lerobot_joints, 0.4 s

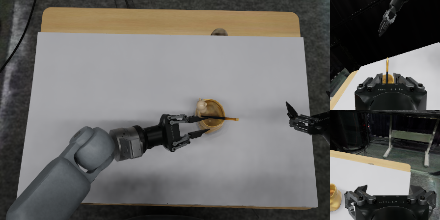R joints -96 59 40 107 20 -21 -19, 433 -333 171, 81 22 -55, 28 -96 1, 102. L joints 71 -68 1 -84 16 -20 33, 373 -94 115, 31 -90 -31, -90 -17 -41, 27. Camera 98 3 1115, 30 1 -96, 2 -100 0
{"right_j1.pos": -96.1, "right_j2.pos": 59.3, "right_j3.pos": 40.4, "right_j4.pos": 106.6, "right_j5.pos": 20.2, "right_j6.pos": -21.2, "right_j7.pos": -19.0, "right_grip.pos": 100, "left_j1.pos": 70.9, "left_j2.pos": -68.3, "left_j3.pos": 1.1, "left_j4.pos": -83.6, "left_j5.pos": 16.0, "left_j6.pos": -19.6, "left_j7.pos": 33.4, "left_grip.pos": 26}

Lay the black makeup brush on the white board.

{"right_j1.pos": -96.1, "right_j2.pos": 59.3, "right_j3.pos": 40.4, "right_j4.pos": 106.6, "right_j5.pos": 20.2, "right_j6.pos": -21.2, "right_j7.pos": -19.0, "right_grip.pos": 100, "left_j1.pos": 68.8, "left_j2.pos": -69.3, "left_j3.pos": 2.3, "left_j4.pos": -82.0, "left_j5.pos": 16.7, "left_j6.pos": -20.3, "left_j7.pos": 34.3, "left_grip.pos": 25}
